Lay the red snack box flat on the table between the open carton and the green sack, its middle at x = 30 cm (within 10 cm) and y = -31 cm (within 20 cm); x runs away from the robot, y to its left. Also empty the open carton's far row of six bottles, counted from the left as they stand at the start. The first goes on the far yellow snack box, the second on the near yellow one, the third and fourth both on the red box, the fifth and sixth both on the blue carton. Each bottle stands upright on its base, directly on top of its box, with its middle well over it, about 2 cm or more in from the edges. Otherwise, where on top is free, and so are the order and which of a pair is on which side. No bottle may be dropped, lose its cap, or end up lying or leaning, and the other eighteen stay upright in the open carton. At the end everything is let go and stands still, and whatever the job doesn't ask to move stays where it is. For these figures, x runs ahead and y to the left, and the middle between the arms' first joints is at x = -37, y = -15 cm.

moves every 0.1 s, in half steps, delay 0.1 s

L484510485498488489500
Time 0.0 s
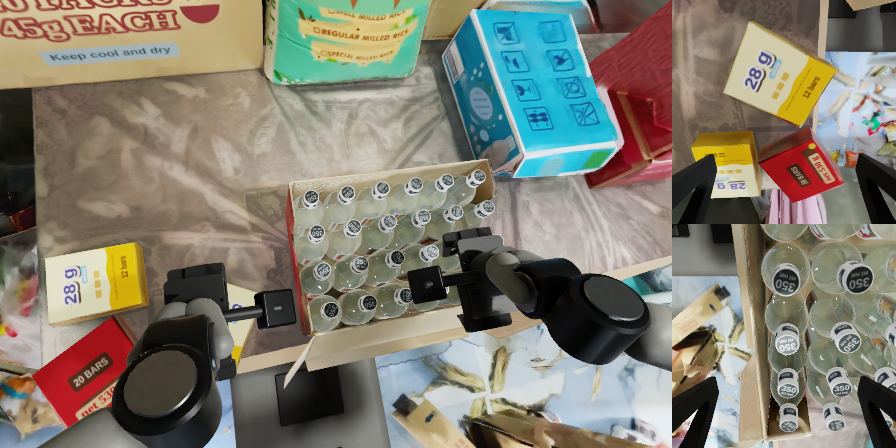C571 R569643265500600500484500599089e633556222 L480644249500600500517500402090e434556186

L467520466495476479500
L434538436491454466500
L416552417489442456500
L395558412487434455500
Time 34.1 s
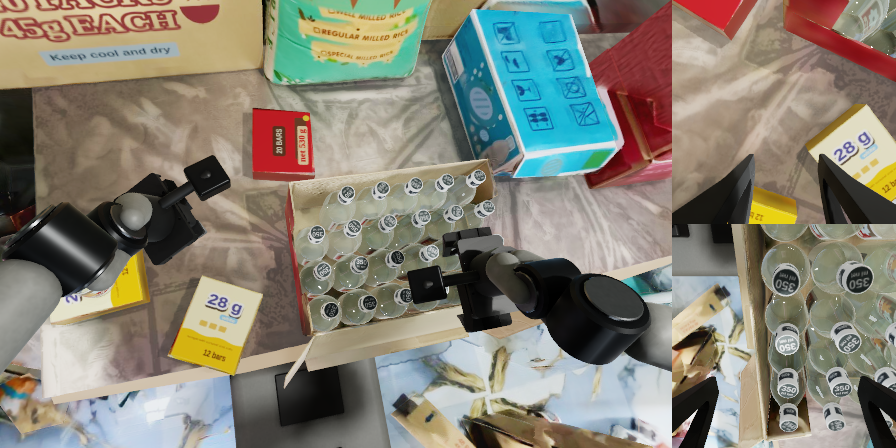C571 R569643265500600500484500599089e633556222 L478651289533591523555501417040e441563205

L645500544501510496500e541552570
L646500547503510496500
L641506542500510498500
L638502547500508498500
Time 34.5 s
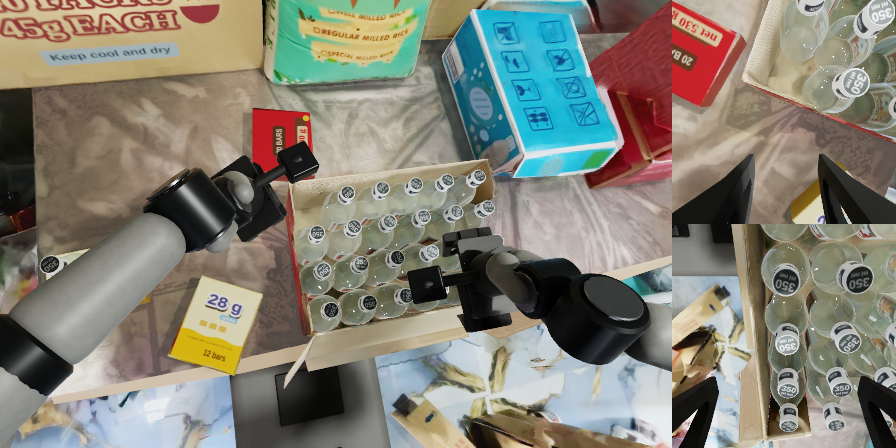C571 R569643265500600500484500599089e633556222 L505652297535591520550500414040e451572219

L632504546502508498500
L627512541503508496500
L589526527501506496500
L554532517
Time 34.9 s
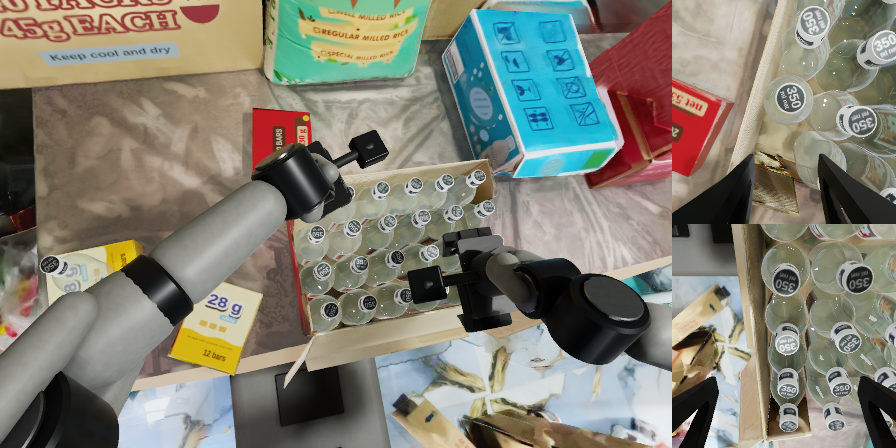C571 R569643265500600500484500599089e633556222 L528655305537591520546501411040e463579229

L521518508
L508504503
L504494503
L501494504
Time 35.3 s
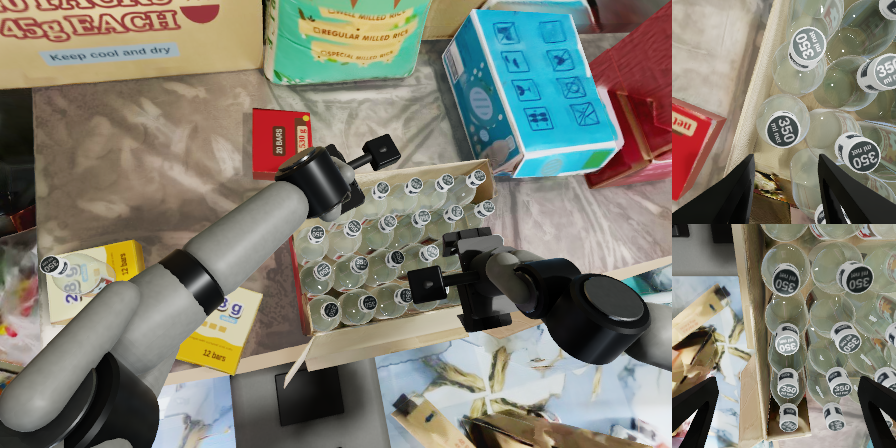C571 R569643265500600500484500599089e633556222 L529659306537591519546500411040e468582231

L503494505
L503494505
L501494504
L500496502
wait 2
L511520506
L518542511
L525552506
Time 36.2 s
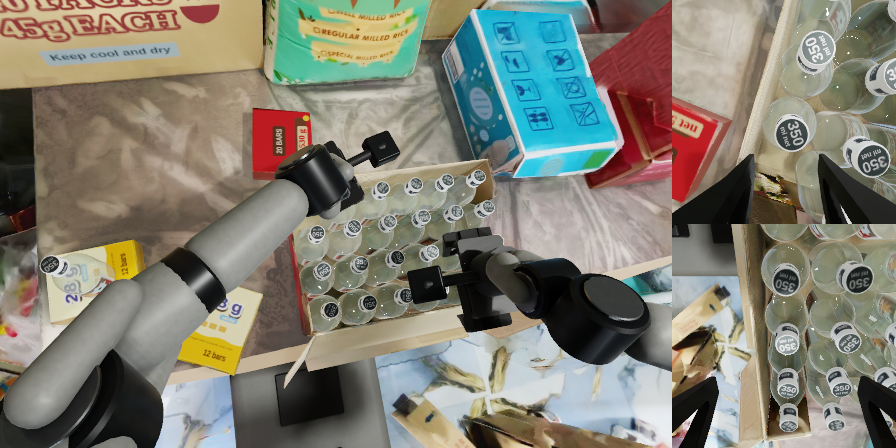C571 R569643265500600500484500599089e633556222 L530661308536591521547502412040e470583232

L529550499
L520532499
L512520498
L508508499
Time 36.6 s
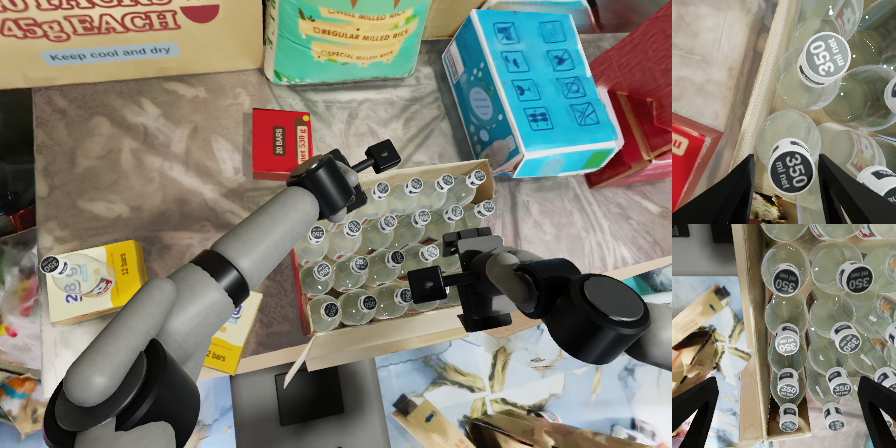C571 R569643265500600500484500599089e633556222 L533668309537591520546501411040e474587233

L504504499
L502502498498500500460
L500502498498500500460
L500502500500498502473
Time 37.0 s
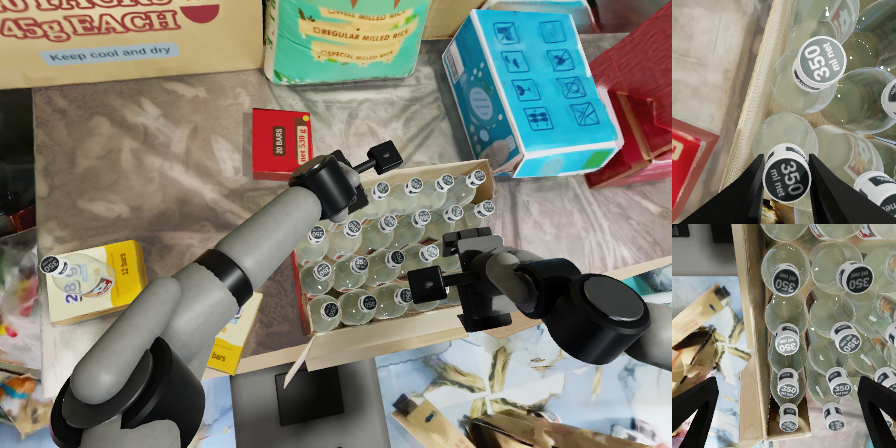C571 R569643265500600500484500599089e633556222 L534669308538591519546500411028e475587233

L500502500500498502473
L502502500500500500473
L500478500
L498458500
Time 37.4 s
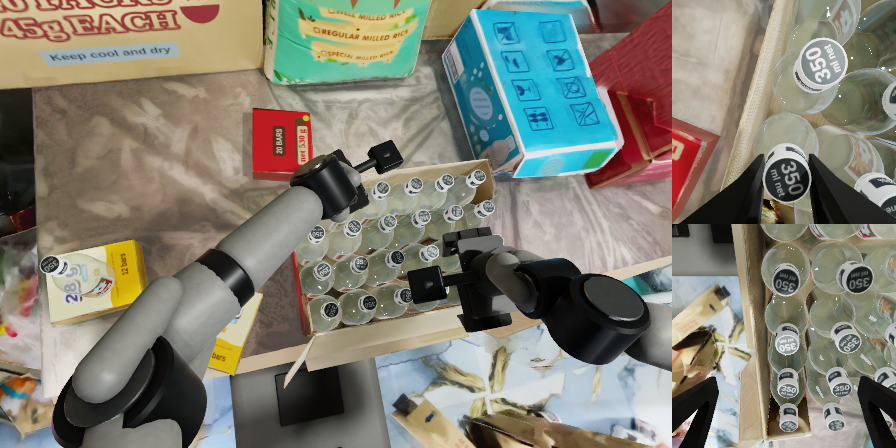C571 R569643265500600500484500599089e633556222 L534669308537591519546500411028e474586233

L504408501
L505370507
L510346512
L511340510
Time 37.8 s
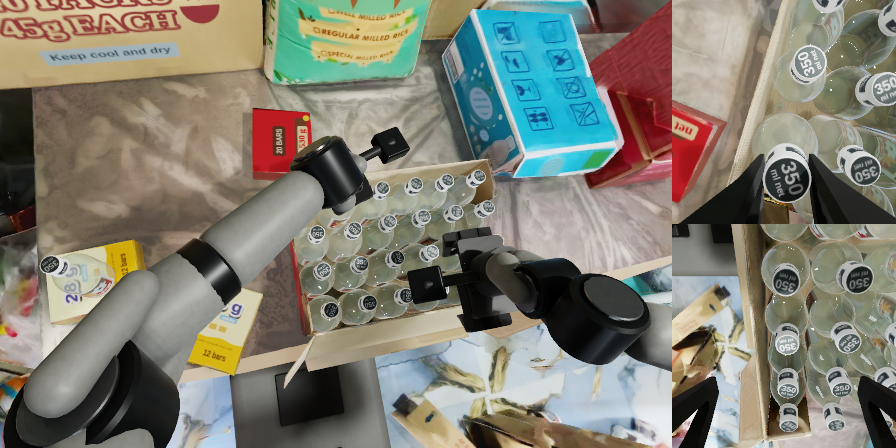C571 R569643265500600500484500599089e633556222 L533650308536591518547499412028e470578233

L503348507
L501354504
L478392484e466454482
L463424464e447470467
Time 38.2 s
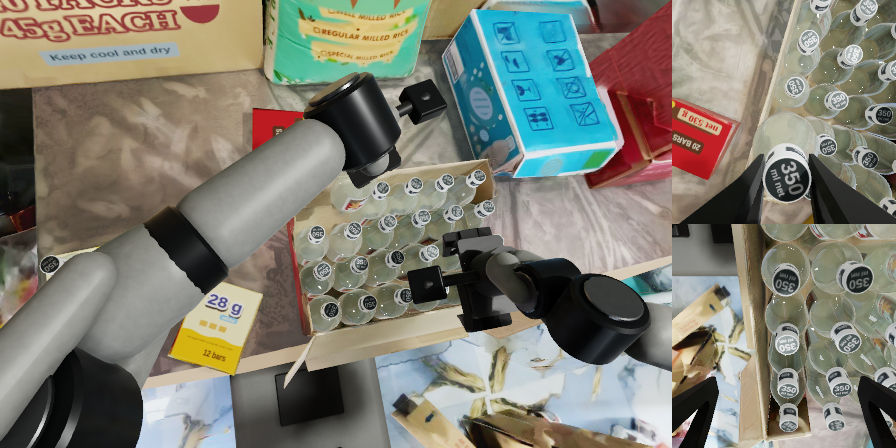C571 R569643265500600500484500599089e633556222 L534627307537591519546500411028e467567232

L430468432500502500490
L405490413
L390498407502500502490
L392502405500502500490
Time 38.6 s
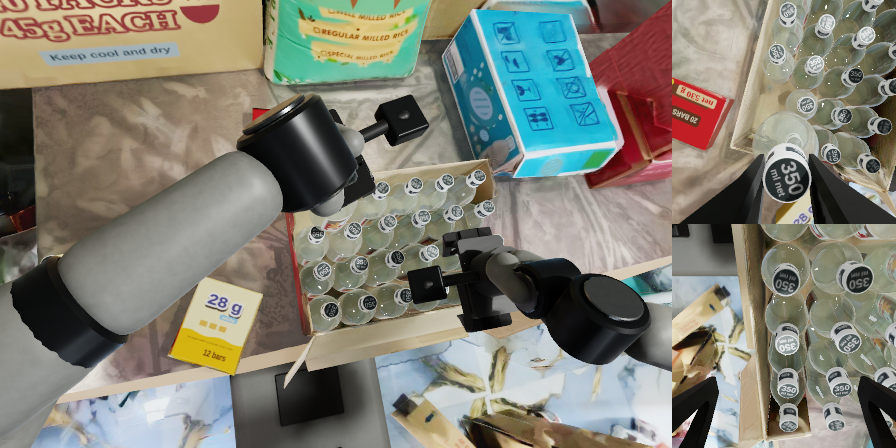C571 R569643265500600500484500599089e633556222 L521620293538591518544500410028e452562221

L398514404
L402526405500500500490
L408550408
L409564414500500502490
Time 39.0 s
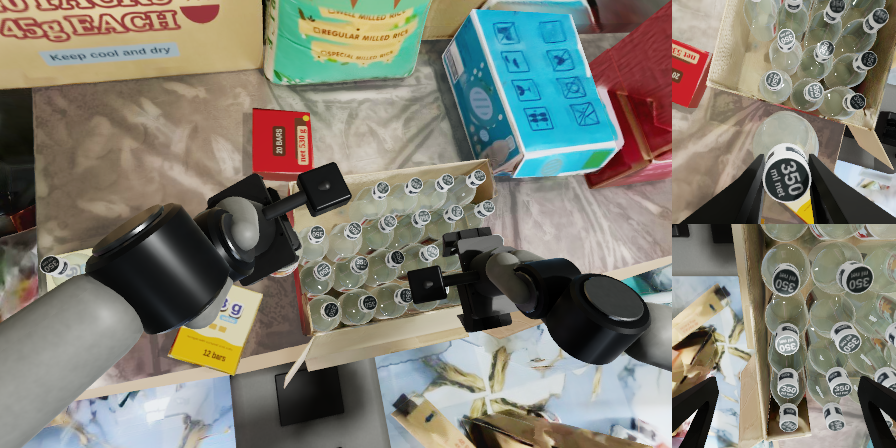C571 R569643265500600500484500599089e633556222 L499626272539590518543500410028e438554196

L414570417
L419572416498502500490
L431574426
L440576435
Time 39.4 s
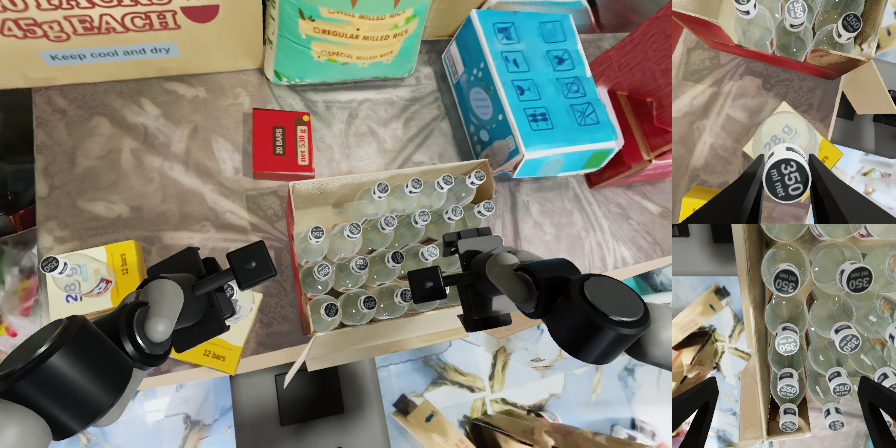C571 R569643265500600500484500599089e633556222 L484640258539591518542500409028e434551182

L465564464
L488550486
L504520503
L512502504
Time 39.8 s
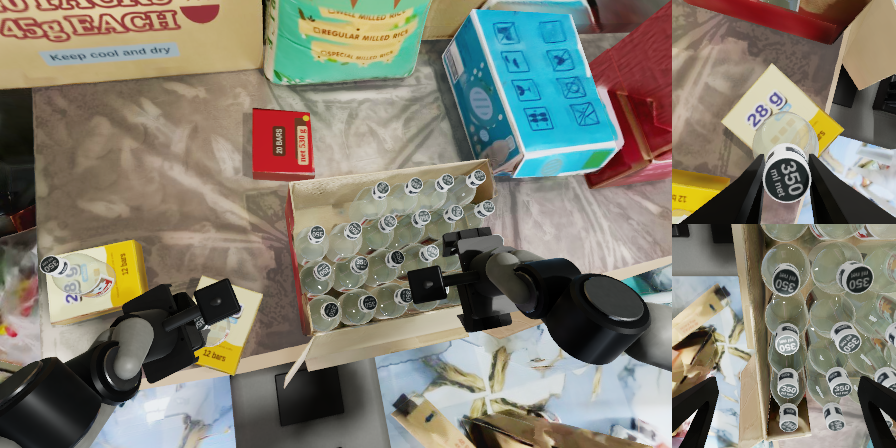C571 R569643265500600500484500599089e633556222 L477653251537591517543499410028e434553178

L510494502
L508494501
L508494501
L508494503
L506494503
L504496503
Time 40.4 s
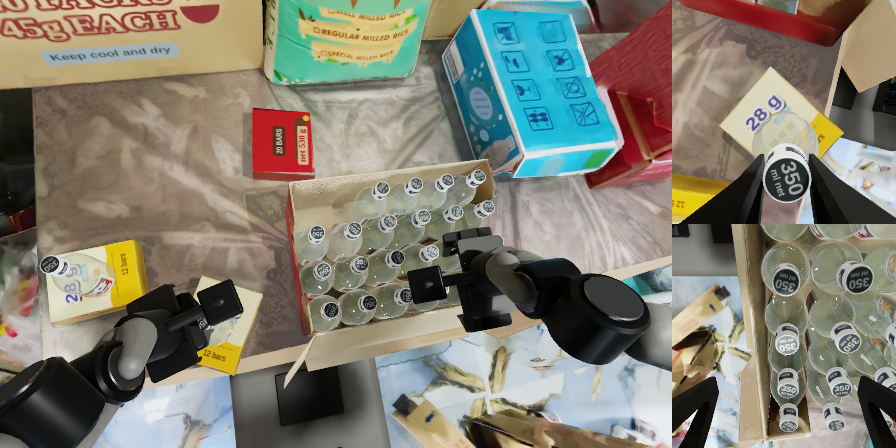C571 R569643265500600500484500599089e633556222 L477653251538591517542499409028e434553179

L504496503
hold
hold
hold
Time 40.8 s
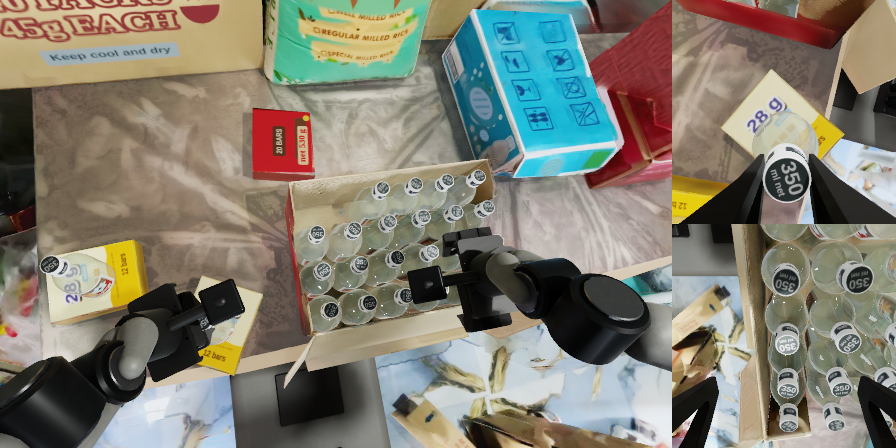C571 R569643265500600500484500599089e633556222 L478653251538591517542500409028e434553179

hold
L498512500
L496522499
L496526497
L497526493
Re491480503 L497516495
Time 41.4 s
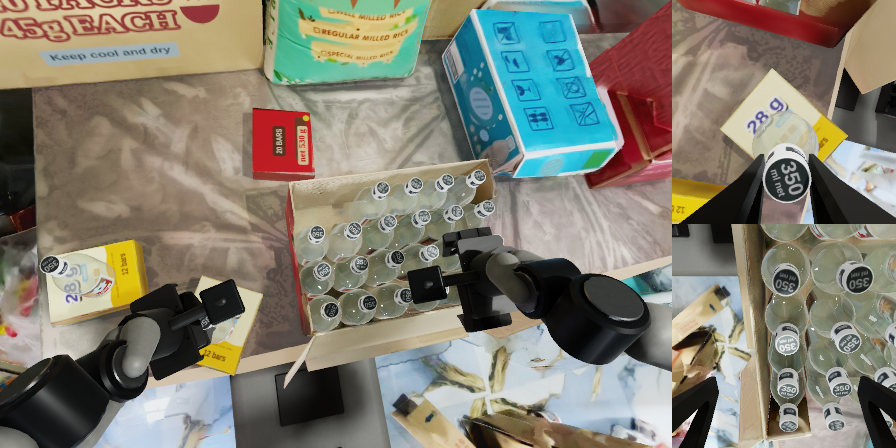C571 R569643265500600500484500599089e632556222 L478655251538591518542500409028e433555180

Re489476502 L498510498
R497494508 L498506498500500502514
R495496507 L498506498500500502514
R500504498 L498506498498500500513
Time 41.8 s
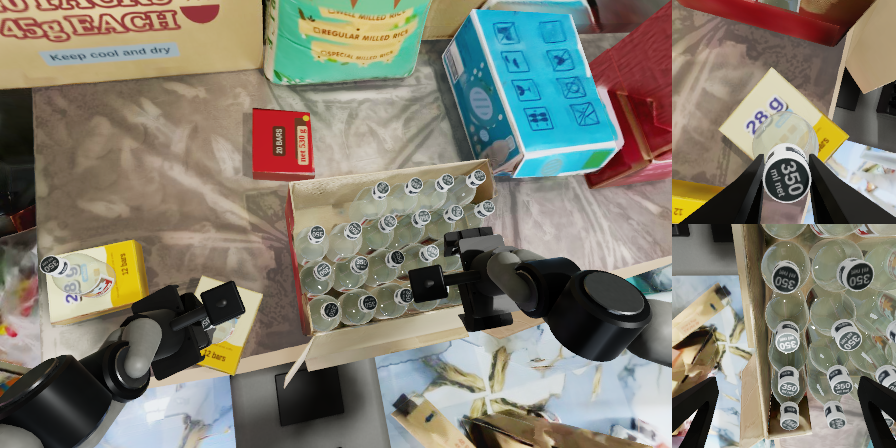C571 R569643265501600500484500599089e631554222 L478656251538591518542501409038e433555180

L496506497
L494506497
L496504497
L496502497
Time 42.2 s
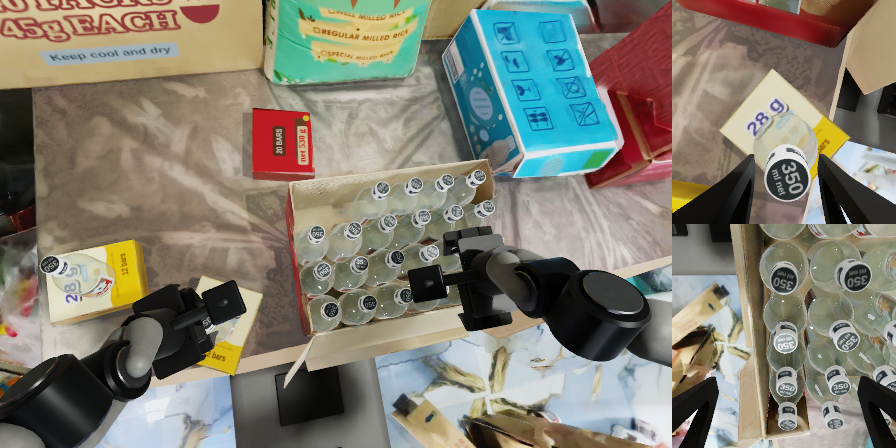C571 R569643265501600500484500599089e632554222 L478656252538591518542500409040e433555180

R514504516499504506500 L491484494
R525508534500506514500 L483468491
R557514570502514523487 L471436489
R577526584499520530487 L464414486
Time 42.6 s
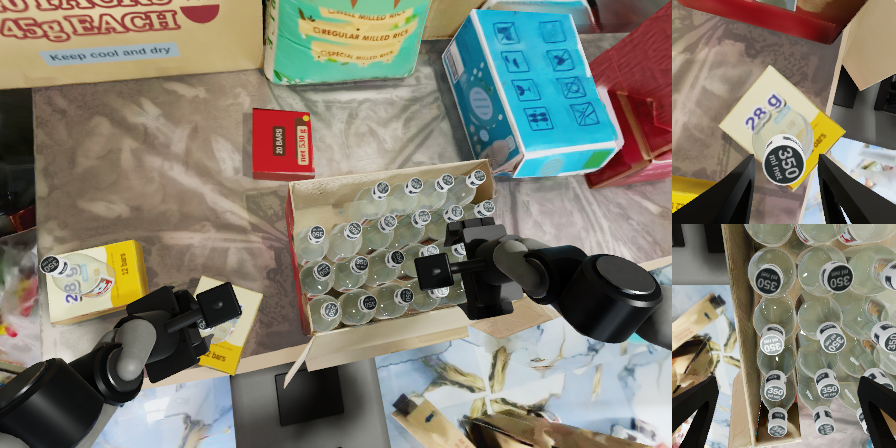C571 R571644273489599501486498599083e633554220 L476651250539591516541499409040e434551177

R592530594499524532484 L467426489
R588532594496522534491 L475448494
R582530595496520536486 L490474496
R580532592496518536491 L502488498
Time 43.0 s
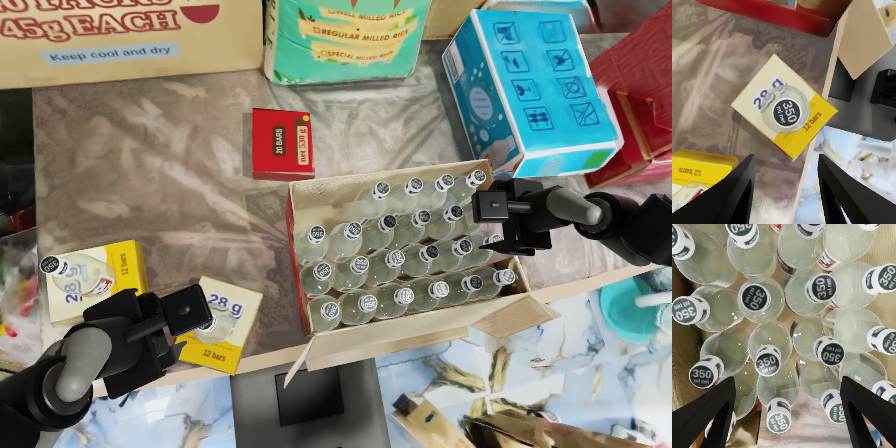C571 R590647296465593506503494600062e635558219 L470641248538591517541500409040e436543170

R571534587496516538485 L504494499
R567538586496516538490 L504494499
R549542571494514534488 L504494499
R529544558493510529493 L504496499
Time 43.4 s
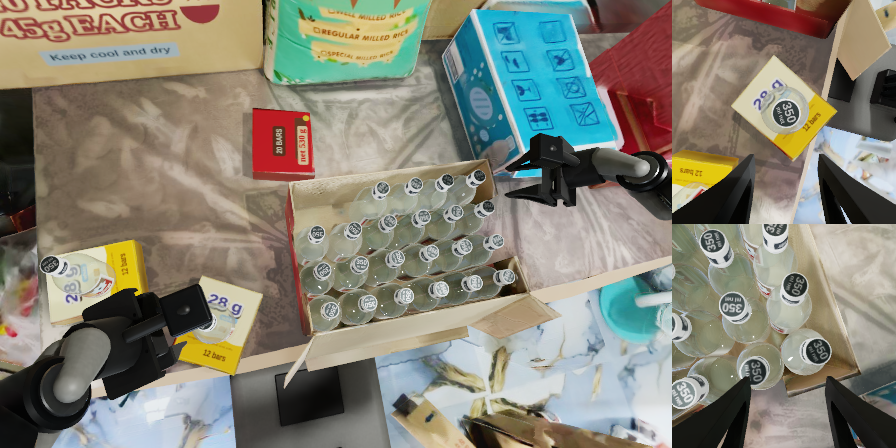C571 R606651316445582514517495598044e632571226 L470640248538591517541500409040e436543170

R493546531495504519500
R469548513496500510500
R476532498
R492514497
